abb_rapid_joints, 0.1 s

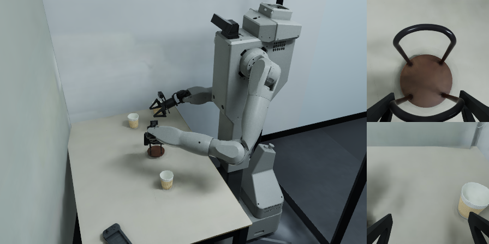R joints 30 -5 -3 126 -5 -26 0, 454 -259 165, 94 -1 -34, -1 -100 0, 88. L joints 34 30 -52 -89 -4 19 74, 514 -23 117, -20 -60 -77, -95 31 1, 71. Camera 909 1486 1315, -29 -77 -56, -94 35 0
T_ROB_R: MoveAbsJ [29.7,-4.5,-3.5,126.0,-5.2,-26.1,0.0], vmax, fine, tool0;
T_ROB_R: g_MoveTo 87.8;
T_ROB_L: MoveAbsJ [34.2,30.4,-52.2,-89.4,-4.2,19.4,74.5], vmax, fine, tool0;
T_ROB_L: g_MoveTo 70.9;

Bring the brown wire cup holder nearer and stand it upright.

T_ROB_R: MoveAbsJ [29.6,-4.6,-3.7,126.0,-5.3,-26.3,0.2], vmax, fine, tool0;
T_ROB_L: MoveAbsJ [34.4,30.5,-51.6,-89.8,-3.7,19.6,74.4], vmax, fine, tool0;
T_ROB_L: g_MoveTo 63.3;
